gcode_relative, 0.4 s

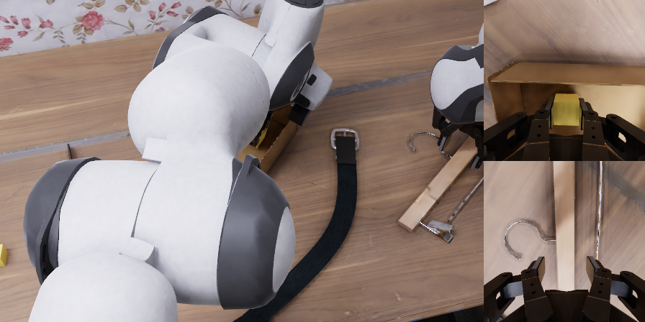R 543 -399 60, -1 0 -100, -83 -56 1, 51. L 688 -80 37, 11 13 -99, -73 69 0, 27. Camera 20 115 871, 58 -14 -80, -24 -97 0

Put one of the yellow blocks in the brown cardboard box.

T2 G91 G1 X-0.2 Y0.0 Z0.3 A0.0 B0.0 C0.0 S45.3
